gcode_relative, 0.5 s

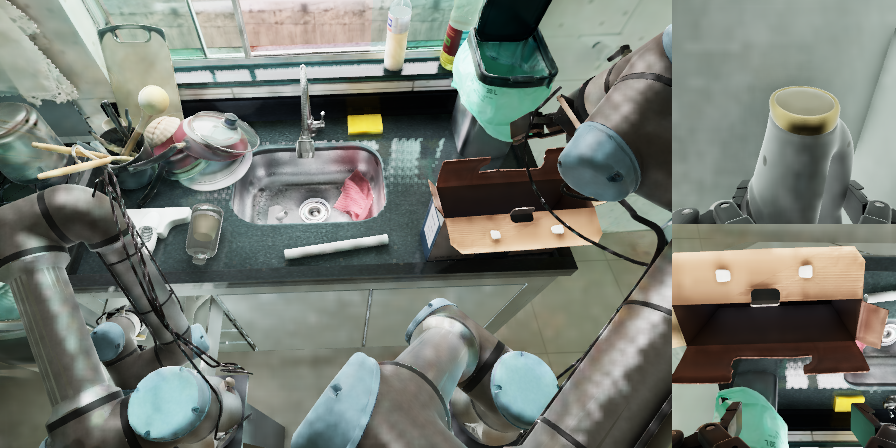R 369 -351 419, 48 1 -88, 0 100 1, 88. L 313 587 -186, 55 19 -81, -1 98 22, 75. Camera -101 5 917, 53 0 -85, -3 -100 -2

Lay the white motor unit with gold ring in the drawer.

T1 G91 G1 X0.0 Y0.0 Z0.0 A0.0 B0.0 C0.0 S87.6
T2 G91 G1 X3.4 Y2.4 Z-10.8 A0.3 B-0.6 C-0.1 S35.3
